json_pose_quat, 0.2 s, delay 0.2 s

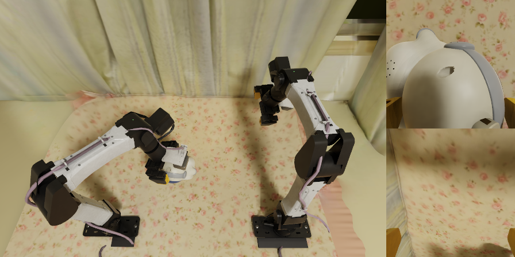R 394 -251 203, 30 16 -94, -94 -11 -32, 93. L 161 87 163, -12 -38 -92, -96 27 1, 86. Camera -169 -1 877, 57 1 -82, 1 -100 -1
{"right": {"position": [0.394, -0.251, 0.203], "rotation": [0.164, -0.742, 0.646, -0.062], "gripper": 0.093}, "left": {"position": [0.161, 0.087, 0.163], "rotation": [0.166, 0.591, -0.780, 0.118], "gripper": 0.086}}

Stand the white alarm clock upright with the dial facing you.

{"right": {"gripper": 0.094}, "left": {"position": [0.152, 0.067, 0.195], "rotation": [0.270, 0.659, -0.701, 0.043], "gripper": 0.045}}
